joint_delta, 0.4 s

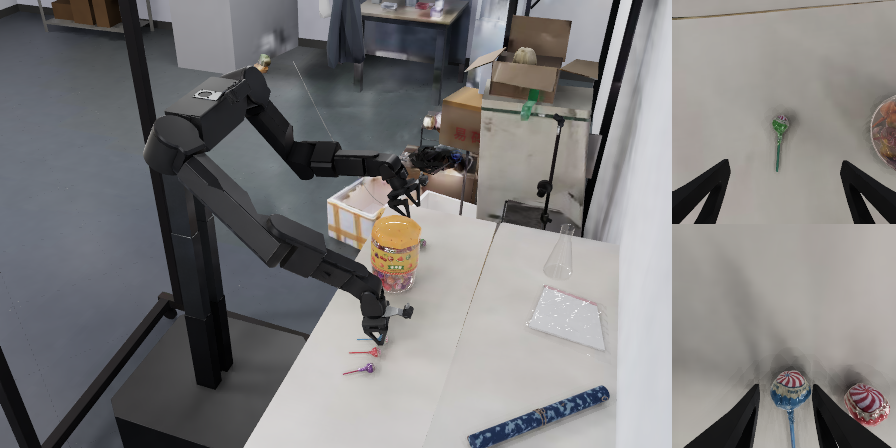R joints -61 13 103 -38 -98 -17 42, 580 -165 18, 21 2 -98, 16 -99 1, 41. L joints 24 -24 -8 77 27 -6 -67, 535 323 140, 53 -8 -85, -13 -99 0, 84. Camera 922 -1459 1318, -29 77 -56, 94 35 0

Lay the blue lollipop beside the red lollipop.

R442640478149509297413535 L500500500500500500500501
